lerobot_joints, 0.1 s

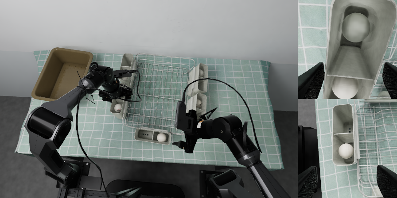R joints 25 60 -48 27 65 -64, 156 -121 213, 8 49 -87, 99 -11 2, 73. L joints -20 108 -76 -12 60 -21, 325 125 99, 0 -13 -99, 7 -99 13, 73. Camera -16 -29 908, 40 3 -92, 6 -100 0
{"right_j1.pos": 25.3, "right_j2.pos": 60.1, "right_j3.pos": -47.9, "right_j4.pos": 27.2, "right_j5.pos": 64.7, "right_j6.pos": -64.4, "right_grip.pos": 73, "left_j1.pos": -19.8, "left_j2.pos": 108.3, "left_j3.pos": -76.2, "left_j4.pos": -11.9, "left_j5.pos": 60.4, "left_j6.pos": -21.2, "left_grip.pos": 73}

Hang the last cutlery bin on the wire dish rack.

{"right_j1.pos": 25.3, "right_j2.pos": 60.1, "right_j3.pos": -47.9, "right_j4.pos": 27.2, "right_j5.pos": 64.7, "right_j6.pos": -64.4, "right_grip.pos": 74, "left_j1.pos": -18.9, "left_j2.pos": 105.9, "left_j3.pos": -81.8, "left_j4.pos": -11.3, "left_j5.pos": 68.7, "left_j6.pos": -22.5, "left_grip.pos": 74}
